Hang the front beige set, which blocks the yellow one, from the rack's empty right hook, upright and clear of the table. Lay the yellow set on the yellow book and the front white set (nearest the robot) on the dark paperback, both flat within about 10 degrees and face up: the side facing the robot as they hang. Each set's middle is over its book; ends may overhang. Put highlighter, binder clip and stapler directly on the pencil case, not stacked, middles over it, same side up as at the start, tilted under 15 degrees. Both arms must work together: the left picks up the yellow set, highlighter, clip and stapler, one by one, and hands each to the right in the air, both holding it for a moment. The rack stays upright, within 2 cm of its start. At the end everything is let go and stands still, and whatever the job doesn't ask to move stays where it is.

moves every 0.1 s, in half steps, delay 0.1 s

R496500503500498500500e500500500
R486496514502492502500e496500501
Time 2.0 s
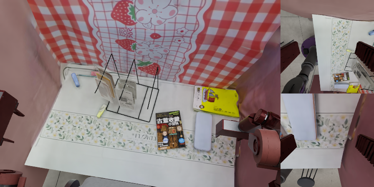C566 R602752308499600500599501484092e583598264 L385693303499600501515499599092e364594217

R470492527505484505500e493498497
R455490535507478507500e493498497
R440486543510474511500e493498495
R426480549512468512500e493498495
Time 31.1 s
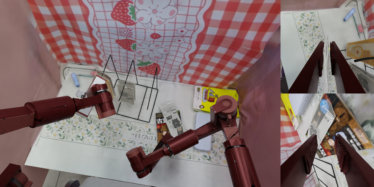C566 R535769307542572555456569443026e577687310 L438721341462590523539493592009e416594278

hold
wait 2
L518506499498502498492e500504512
L568520492495506493492e499518545
L627536481489510483492e500536583
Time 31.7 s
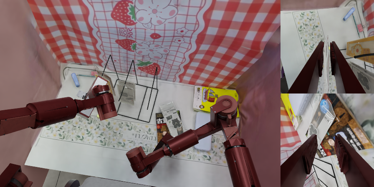C566 R535769307542572555456569443026e577687310 L442722340463590523540493591009e417595280

L667542469484510476492e502556609
L684538460481506470492e500574621
L678524459479500467492e498586620
L654512463479494467492e496588606
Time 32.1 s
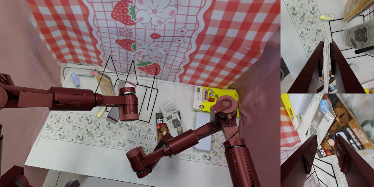C566 R535769307542572555456569443026e577687310 L478729334483597514543494590009e417607301

L614502477482490474492e496576580
L567500488487492484492e497552549
L523502494495498495492e499520518
L504500497
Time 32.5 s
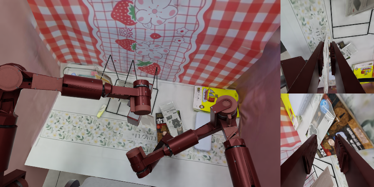C566 R535769307542572555456569443026e577687310 L499730330498600503538497593009e417620316

hold
hold
hold
L505500503
L507500507
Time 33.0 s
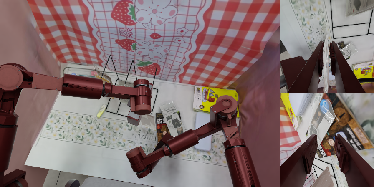C566 R535769307542572555456569443026e577687310 L499729330498600503537497593009e417620316

L507498507e519480475
L507498507e523472466
L505498507
L503500508
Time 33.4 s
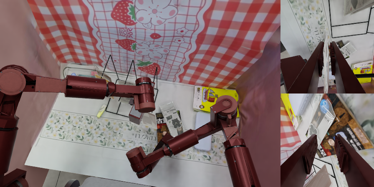C566 R535769307542572555456569443026e577687310 L501729331498600503538498593009e420618312

L501500506e515482476
L501500506e520478469
L501498506
L503500504
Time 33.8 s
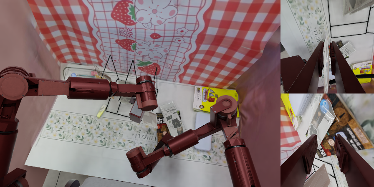C566 R535769307542572555456569443026e577687310 L501729332498600503538498593009e423616309

L501502506
L501500504e508492487
L500500502e510490484
L501500504
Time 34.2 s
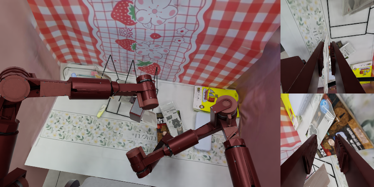C566 R535769307542572555456569443026e577687310 L501729333498600503538498593009e424615308

L503500504
L501502504
L501502504
L501502504
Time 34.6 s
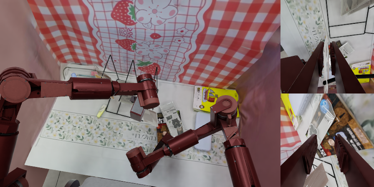C566 R535769307542572555456569443025e577687310 L502729334499600503538497593009e425615307

L501502506
L501500506
hold
hold
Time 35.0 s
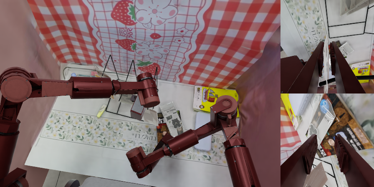C566 R535769307542572555456569443025e577687310 L502729335499600503538497593009e425615308

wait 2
L499502508501496504492
L498504516501494508492
L499502518501492510492
L501498518501492510492
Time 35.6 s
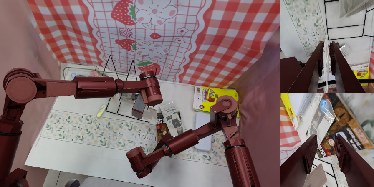C566 R535769307542572555456569443025e577687310 L502729338495600504535498594009e428617308

L501496518502492512492
L501496518502492512492
L501498508501496506516
L502500500500498502516
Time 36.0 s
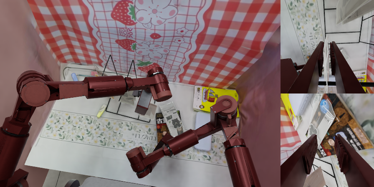C566 R535769307542572555456569443025e577687310 L502729342487599505530499595013e434620307

L500500500500498500506
hold
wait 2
L502490500
L502478500
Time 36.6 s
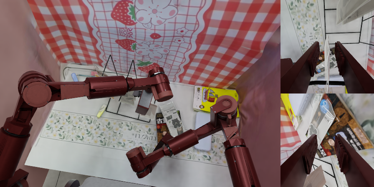C566 R535769307542572555456569443025e577687310 L502729341486599505529500596024e434620307

L502474500
L504472499
L504472499
L504474499
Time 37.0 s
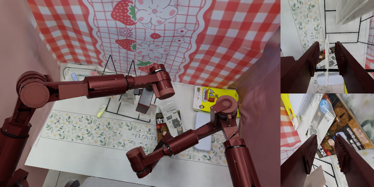C566 R535769307542572555456569443025e577687310 L502723341486599504529500596024e434619306

L504474499
L504474499
L504472499
L504472497
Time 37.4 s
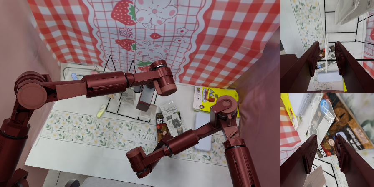C566 R535769307542572555456569443025e577687310 L503718342486599504529500596024e434617305

L502486498
hold
hold
hold
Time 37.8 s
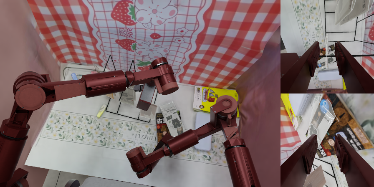C566 R535769307542572555456569443025e577687310 L503715341486599505529500596024e433616304

L478496515501504504500e489500508
L423488552506514513500e457500527
L367478586509522523500e425500541
L341470600512524528500e408502546
L357472588512520525500e415506539
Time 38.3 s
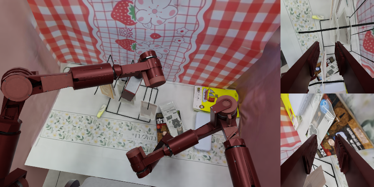C566 R535769307542572555456569443025e577687310 L483711354474596512541499591024e423616309

L405480557506512515500e441504525
L463492522501504506500e479504509
L494498503
hold
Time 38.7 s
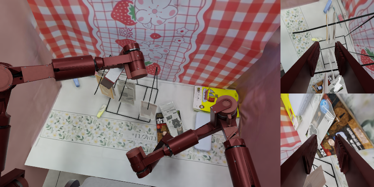C566 R535769307542572555456569443025e577687310 L467708364466592518548500588024e412617314

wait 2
L500512502500498500500
L498524502500496500500
L494526503e516492487
L491524505e515486482
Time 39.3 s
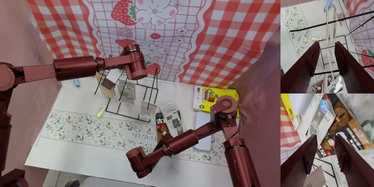C566 R535769307542572555456569443025e577687310 L466711364466592517547501589024e413618315

L491520505
L491522505
L491524505
L491524505
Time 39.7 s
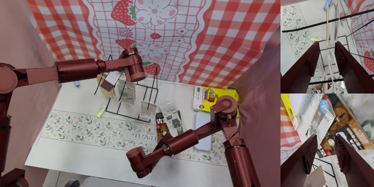C566 R535769307542572555456569443025e577687310 L465716365466592518547500588024e414617313

L491524505e508500497
L490524503e509498495
L490524503
L493524505
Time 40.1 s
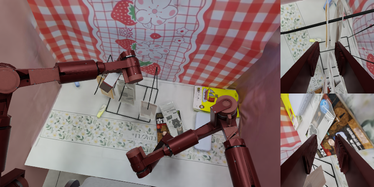C566 R535769307542572555456569443025e577687310 L463721366466592517547500589024e415617314

L491524505
L491524505
L490524503e510500497
L490524503e511498494
